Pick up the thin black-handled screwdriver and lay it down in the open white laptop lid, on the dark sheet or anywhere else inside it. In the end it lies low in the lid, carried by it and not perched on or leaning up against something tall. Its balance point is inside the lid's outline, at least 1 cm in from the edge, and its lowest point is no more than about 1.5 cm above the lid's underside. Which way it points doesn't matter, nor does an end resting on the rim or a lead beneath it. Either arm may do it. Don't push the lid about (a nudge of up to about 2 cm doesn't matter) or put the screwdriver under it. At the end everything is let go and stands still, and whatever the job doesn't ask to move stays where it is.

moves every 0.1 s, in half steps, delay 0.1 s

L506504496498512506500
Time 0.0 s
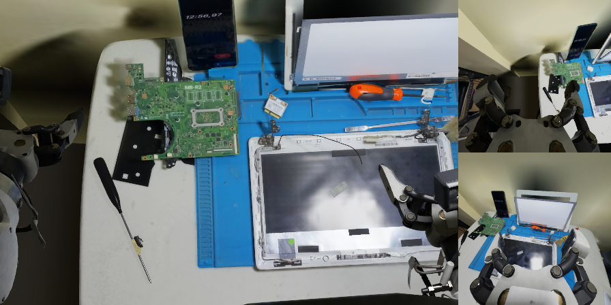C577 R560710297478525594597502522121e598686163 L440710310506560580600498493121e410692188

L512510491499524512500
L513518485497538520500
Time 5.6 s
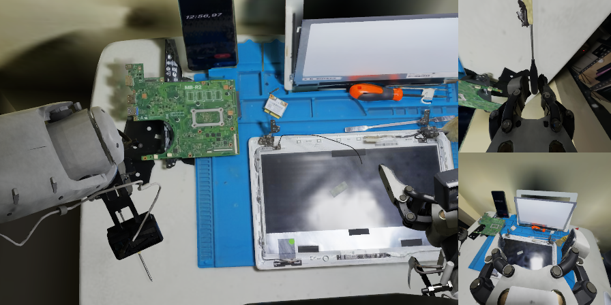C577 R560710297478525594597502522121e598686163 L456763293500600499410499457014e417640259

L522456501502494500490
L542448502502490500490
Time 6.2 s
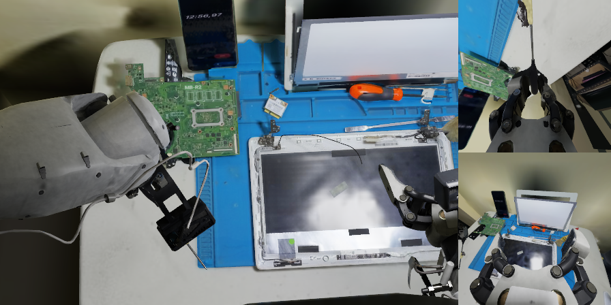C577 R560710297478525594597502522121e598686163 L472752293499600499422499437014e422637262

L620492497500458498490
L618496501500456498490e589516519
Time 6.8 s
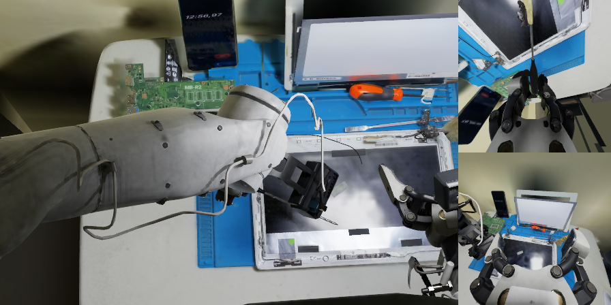C577 R560710297478525594597502522121e598686163 L507751293499600500462499408014e447645266

L598522500500468500490
L582528495500480500490e577558472
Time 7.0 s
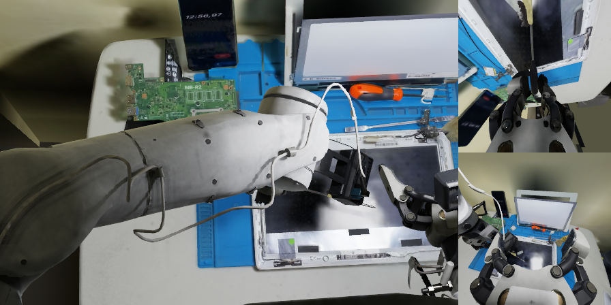C577 R560710297478525594597502522121e598686163 L518753293500600500475500403014e457649264

L550534499500490500490e549552473
L530538494
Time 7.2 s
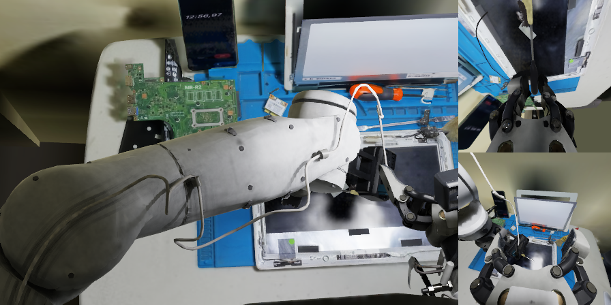C577 R560710297478525594597502522121e598686163 L525756294499600500481500402014e464654262

L510530497
L502522498
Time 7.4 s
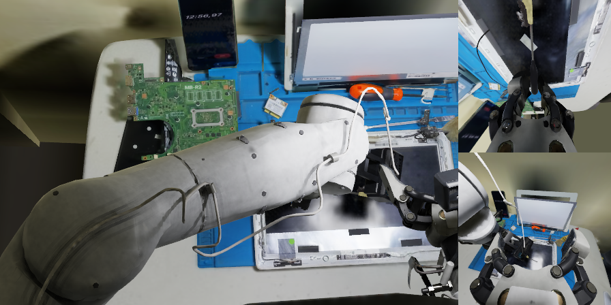C577 R560710297478525594597502522121e598686163 L527759293500600500482500402014e467657260

L498514498
L500508498
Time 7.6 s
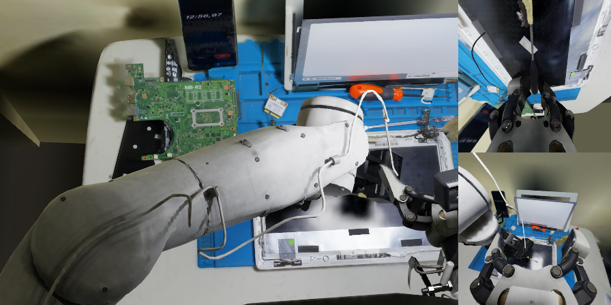C577 R560710297478525594597502522121e598686163 L527761293500600500482500402014e468659259

L500504498
Le494512496
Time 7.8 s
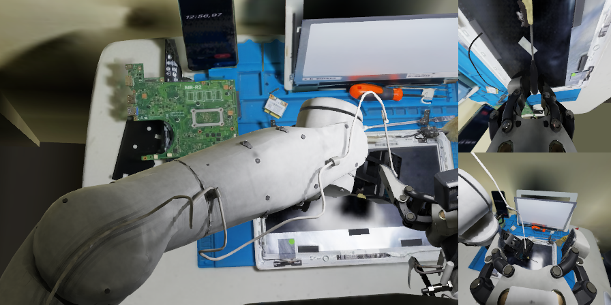C577 R560710297478525594597502522121e598686163 L527761293500600500482500402014e469659259

Le492510498
L502502494
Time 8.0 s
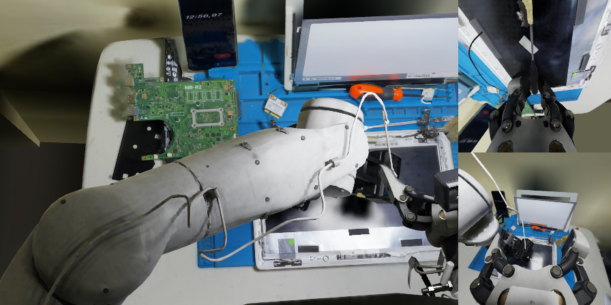C577 R560710297478525594597502522121e598686163 L527761294499600500481500402014e468660258

hold
hold
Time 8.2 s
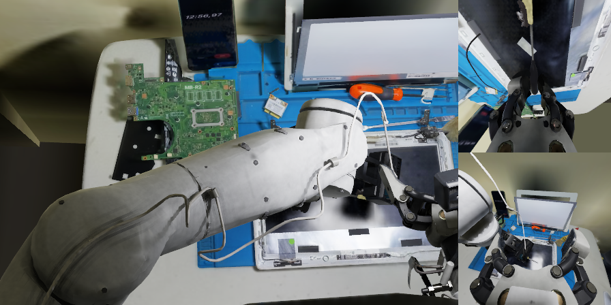C577 R560710297478525594597502522121e598686163 L527762293500600500482500402014e468660258

hold
L500500502500500500536
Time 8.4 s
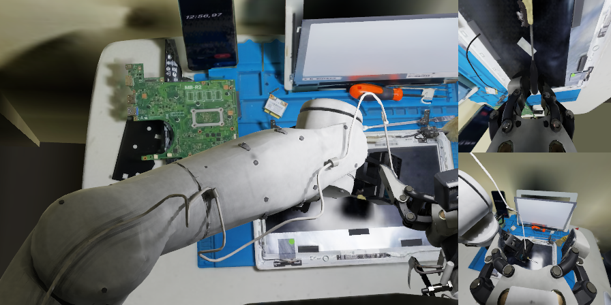C577 R560710297478525594597502522121e598686163 L527762293500600500482500402014e468660258

L500500500500500500536
L500500500500500500529
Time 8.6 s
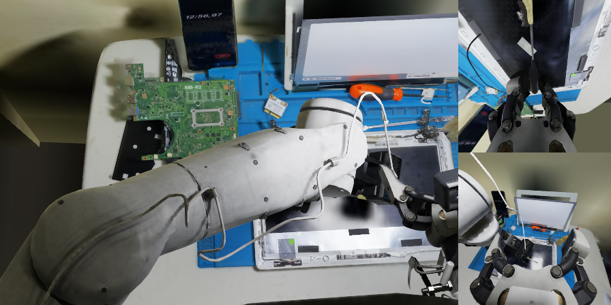C577 R560710297478525594597502522121e598686163 L527762293500600500482500402030e468660258

L500500500500500500510
hold
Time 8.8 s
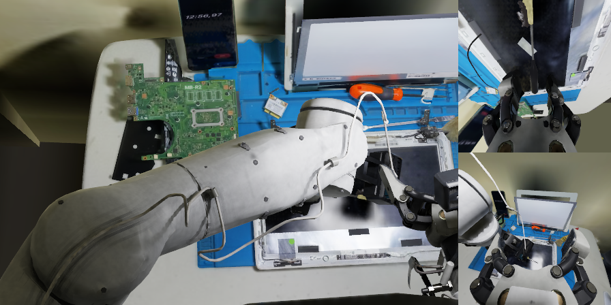C577 R560710297478525594597502522121e598686163 L527762293500600500482500402049e468660258

hold
hold
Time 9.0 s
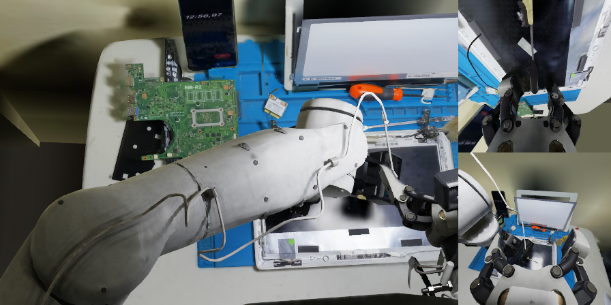C577 R560710297478525594597502522121e598686163 L527762293500600500482500402050e468660258

hold
L496488500
L492474498
L467454492
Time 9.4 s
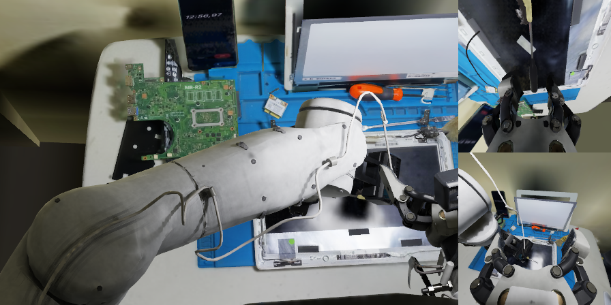C577 R560710297478525594597502522121e598686163 L526760293499600499482499402050e466659259

L443440485
L423446482
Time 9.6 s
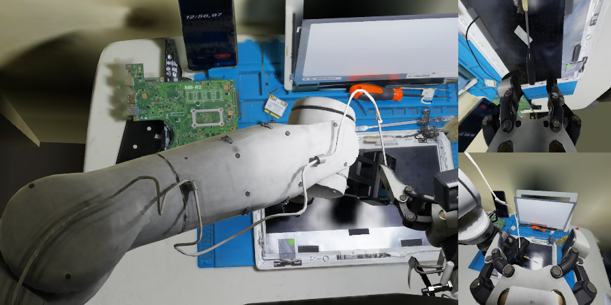C577 R560710297478525594597502522121e598686163 L522756292499600499482499402050e460656262

L421454476e390480510
L433470480e412492499
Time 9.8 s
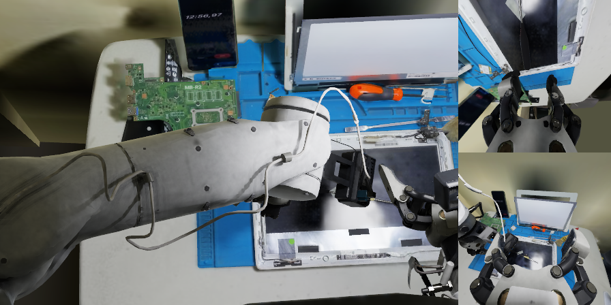C577 R560710297478525594597502522121e598686163 L514750290499600500482500402050e449653264

L455480483
L479490489
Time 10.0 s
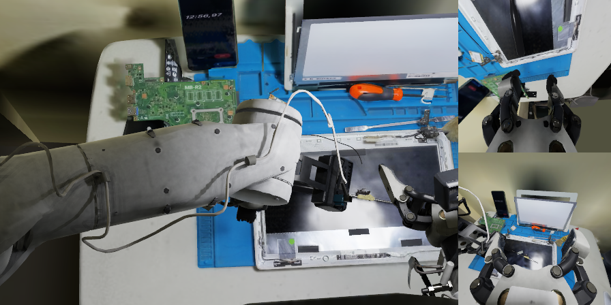C577 R560710297478525594597502522121e598686163 L507748288500600500482499402050e441652264

L494496498
hold
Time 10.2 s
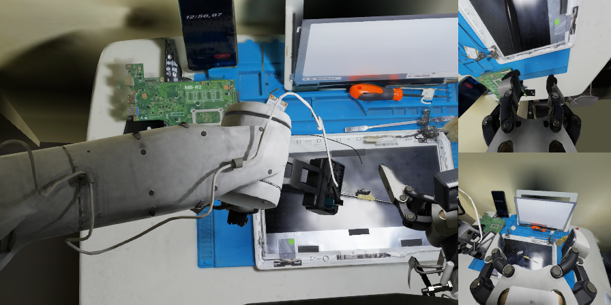C577 R560710297478525594597502522121e598686163 L505747287500600499482499402050e438652264

hold
hold
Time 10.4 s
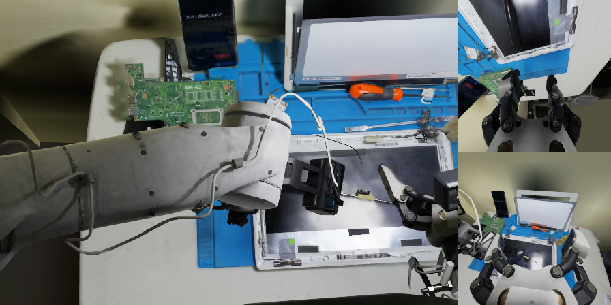C577 R560710297478525594597502522121e598686163 L505747287500600499482499402050e438652264

hold
hold
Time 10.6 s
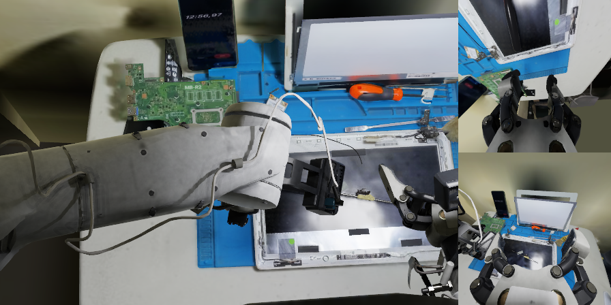C577 R560710297478525594597502522121e598686163 L505747287500600499482499402050e438652264

hold
hold
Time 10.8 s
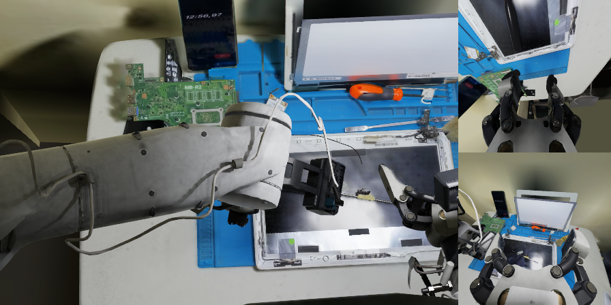C577 R560710297478525594597502522121e598686163 L505747287500600500482500402050e438652264

hold
hold
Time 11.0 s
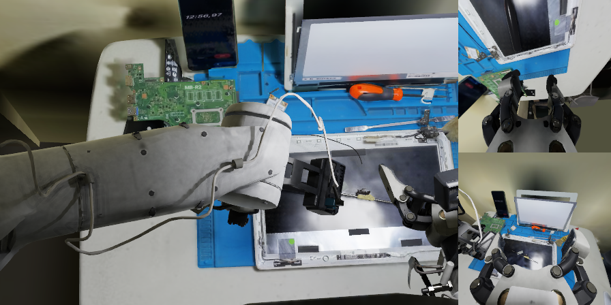C577 R560710297478525594597502522121e598686163 L505747287500600500482500402050e438652264

hold
hold
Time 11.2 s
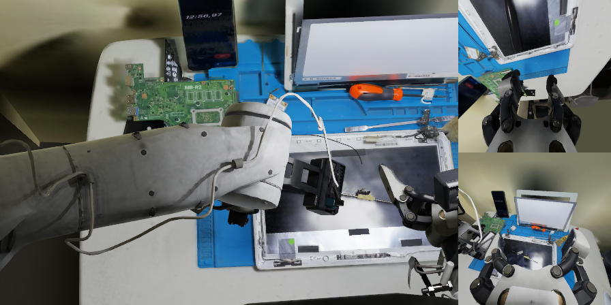C577 R560710297478525594597502522121e598686163 L506747287500600500482500402050e438652264

hold
hold
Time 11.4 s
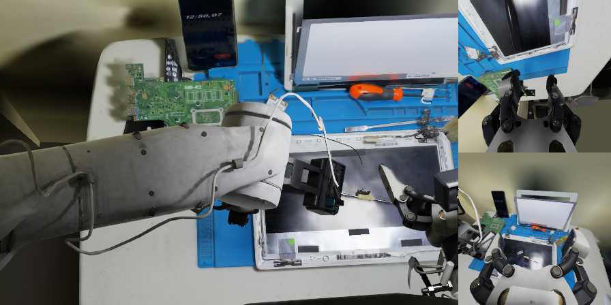C577 R560710297478525594597502522121e598686163 L506747287500600500482500402050e438652264

done
